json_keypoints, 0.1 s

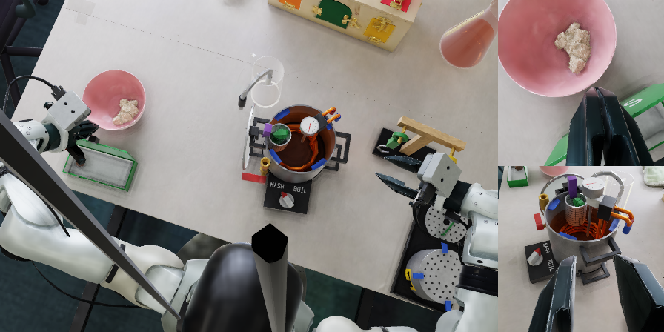R 306 -137 211, 13 90 -42, 99 -14 0, 26. L 197 399 106, 53 -23 -82, -41 -91 -1, 0. Camera 87 24 936, 18 7 -98, 38 -92 0
{"right": {"points": [290.7, -244.8, 260.7, 283.5, -133.5, 210.7, 328.9, -140.1, 210.7]}, "left": {"points": [133.5, 426.7, 203.7, 192.6, 389.9, 105.4, 200.9, 408.1, 105.6]}}

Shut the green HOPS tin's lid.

{"right": {"points": [290.7, -244.8, 260.6, 283.5, -133.5, 210.7, 328.9, -140.0, 210.7]}, "left": {"points": [108.3, 423.2, 204.2, 167.1, 384.9, 106.4, 175.4, 403.1, 106.3]}}
